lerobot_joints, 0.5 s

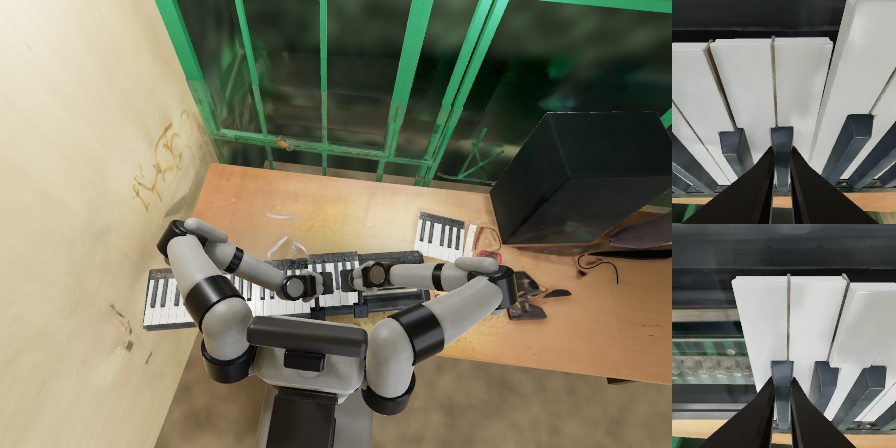R joints -69 46 -107 -115 -69 -8 -45, 296 -83 82, 27 6 -96, -20 98 0, 10. L joints -66 35 -113 -121 -60 28 -63, 273 40 83, 34 8 -94, -21 98 1, 10. Camera -112 -42 1230, 47 3 -88, 11 -99 2
{"right_j1.pos": -69.3, "right_j2.pos": 45.7, "right_j3.pos": -106.8, "right_j4.pos": -114.9, "right_j5.pos": -68.8, "right_j6.pos": -7.8, "right_j7.pos": -45.0, "right_grip.pos": 11, "left_j1.pos": -66.3, "left_j2.pos": 34.7, "left_j3.pos": -113.2, "left_j4.pos": -121.2, "left_j5.pos": -60.2, "left_j6.pos": 28.5, "left_j7.pos": -63.2, "left_grip.pos": 11}

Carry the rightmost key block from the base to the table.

{"right_j1.pos": -71.5, "right_j2.pos": 46.1, "right_j3.pos": -105.8, "right_j4.pos": -115.6, "right_j5.pos": -66.3, "right_j6.pos": -9.7, "right_j7.pos": -45.1, "right_grip.pos": 0, "left_j1.pos": -68.0, "left_j2.pos": 35.9, "left_j3.pos": -112.0, "left_j4.pos": -122.6, "left_j5.pos": -58.7, "left_j6.pos": 27.3, "left_j7.pos": -63.5, "left_grip.pos": 0}
